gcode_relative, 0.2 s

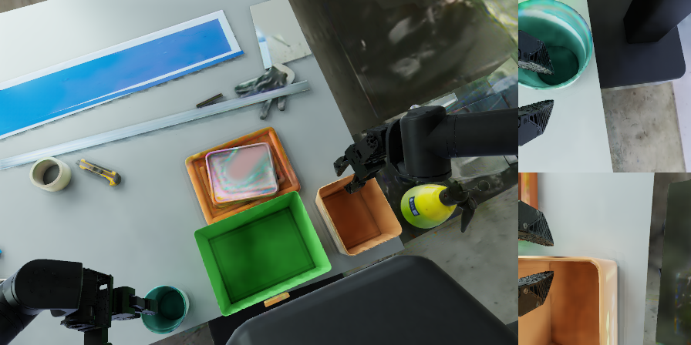R 312 -261 99, -6 20 -98, -100 -7 5, 33. L 167 332 89, -27 -10 -96, 13 98 -14, 33. Camera 167 31 986, 26 -9 -96, -33 -94 0

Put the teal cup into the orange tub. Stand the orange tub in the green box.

T1 G91 G1 X0.3 Y0.4 Z-1.2 A0.0 B0.1 C-0.5 S0.0
T2 G91 G1 X-0.2 Y0.1 Z-0.5 A-0.2 B0.3 C0.0 S0.0
